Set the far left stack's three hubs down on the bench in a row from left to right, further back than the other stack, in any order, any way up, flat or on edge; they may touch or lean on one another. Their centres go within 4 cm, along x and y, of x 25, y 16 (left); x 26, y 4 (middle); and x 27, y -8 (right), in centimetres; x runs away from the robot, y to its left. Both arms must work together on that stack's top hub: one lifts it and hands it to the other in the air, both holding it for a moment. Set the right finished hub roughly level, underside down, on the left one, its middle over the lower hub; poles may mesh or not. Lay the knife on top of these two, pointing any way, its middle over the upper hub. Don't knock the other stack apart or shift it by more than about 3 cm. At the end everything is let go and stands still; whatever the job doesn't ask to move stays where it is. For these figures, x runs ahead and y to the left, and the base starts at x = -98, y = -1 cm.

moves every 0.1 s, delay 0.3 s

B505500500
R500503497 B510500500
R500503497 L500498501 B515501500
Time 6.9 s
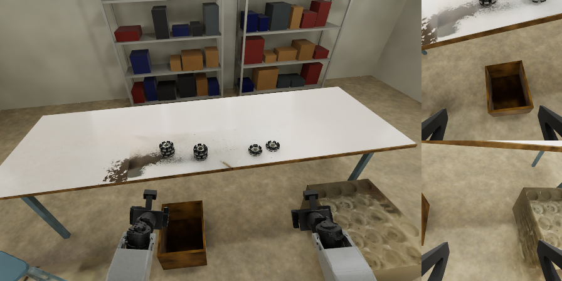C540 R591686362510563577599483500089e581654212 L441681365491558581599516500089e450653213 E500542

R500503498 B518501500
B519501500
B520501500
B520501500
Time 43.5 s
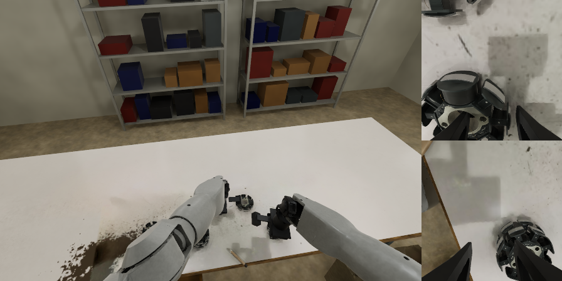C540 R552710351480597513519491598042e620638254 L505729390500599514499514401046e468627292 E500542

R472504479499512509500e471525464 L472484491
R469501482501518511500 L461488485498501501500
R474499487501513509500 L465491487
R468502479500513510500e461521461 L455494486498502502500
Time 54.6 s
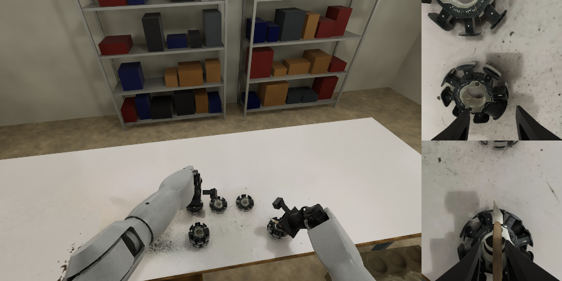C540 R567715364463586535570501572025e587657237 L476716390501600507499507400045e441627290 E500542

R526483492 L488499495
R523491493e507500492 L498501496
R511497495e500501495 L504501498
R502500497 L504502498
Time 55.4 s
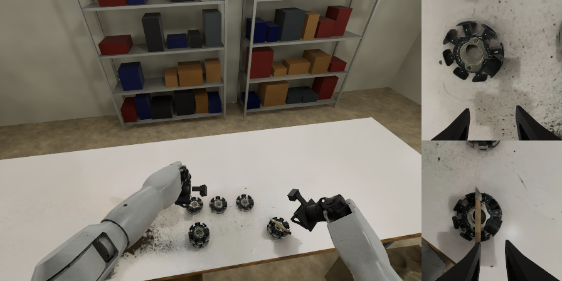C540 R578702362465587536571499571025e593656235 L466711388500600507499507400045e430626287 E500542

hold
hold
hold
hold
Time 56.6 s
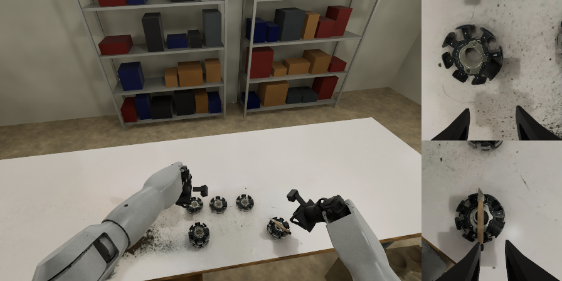C540 R578702362465587535570500571025e593656234 L467711388500600507499507400045e430626287 E500542

hold
hold
hold
hold
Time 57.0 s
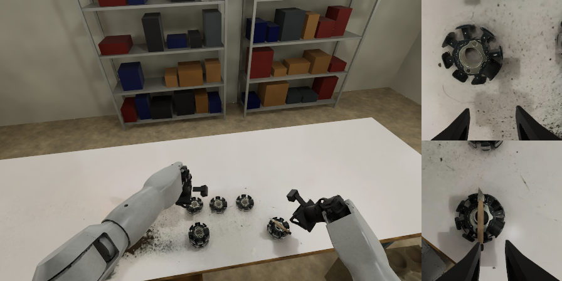C540 R578702362465587535570500571025e593656234 L467711388500600507499507400045e430626287 E500542

done
